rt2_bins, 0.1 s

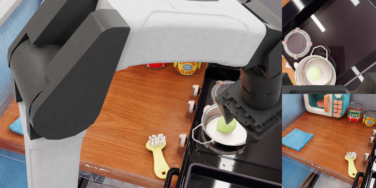R 267 -240 123, 35 -14 -93, -60 -79 -11, 48. Camera -166 -204 659, 64 21 -74, 31 -95 0

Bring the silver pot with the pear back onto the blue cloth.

0 126 125 127 131 125 128 92
